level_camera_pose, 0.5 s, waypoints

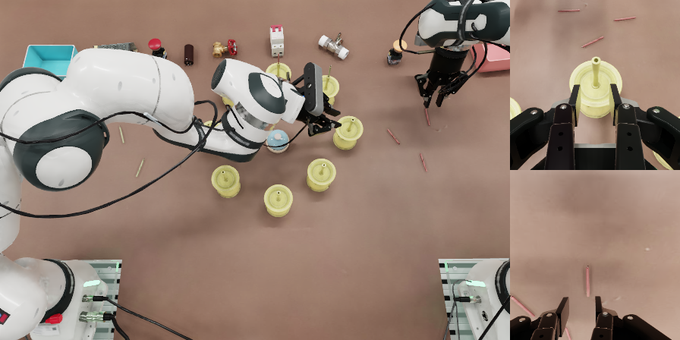R 455 990 528, 2 91 -41, 100 1 7, 32. L 171 924 451, 79 62 -1, -1 -1 -100, 31. Camera 1051, -4 95 32, 100 4 0
R614747382502591459600501507032 L543731363579562499499499400031

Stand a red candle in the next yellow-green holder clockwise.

R615754379502591458600500506032 L547736362579562499499499400032
